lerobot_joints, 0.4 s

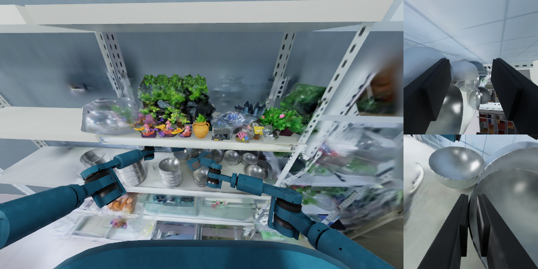R joints 148 -101 8 59 11 -46 -129, 654 63 90, 71 42 -57, 57 -81 11, 8. L joints -140 -90 146 -24 42 -41 -149, 758 60 150, 42 -87 -27, -6 -32 95, 39. Torso joints 410. Base. Camera 58 1 712, 81 0 -58, 1 -100 0
{"right_j1.pos": 147.6, "right_j2.pos": -100.7, "right_j3.pos": 8.1, "right_j4.pos": 58.9, "right_j5.pos": 10.7, "right_j6.pos": -46.0, "right_j7.pos": -129.3, "right_grip.pos": 11, "left_j1.pos": -140.2, "left_j2.pos": -90.5, "left_j3.pos": 145.5, "left_j4.pos": -23.8, "left_j5.pos": 42.1, "left_j6.pos": -40.6, "left_j7.pos": -149.4, "left_grip.pos": 54, "t1.pos": 409.6, "forward.pos": 0.0, "left.pos": 0.0, "turn_left.pos": 0.0}

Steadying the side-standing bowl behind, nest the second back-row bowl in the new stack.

{"right_j1.pos": 147.6, "right_j2.pos": -100.6, "right_j3.pos": 8.1, "right_j4.pos": 59.3, "right_j5.pos": 10.1, "right_j6.pos": -46.2, "right_j7.pos": -129.2, "right_grip.pos": 0, "left_j1.pos": -140.2, "left_j2.pos": -90.5, "left_j3.pos": 145.5, "left_j4.pos": -23.8, "left_j5.pos": 42.1, "left_j6.pos": -40.6, "left_j7.pos": -149.4, "left_grip.pos": 56, "t1.pos": 409.6, "forward.pos": 0.0, "left.pos": 0.0, "turn_left.pos": 0.0}
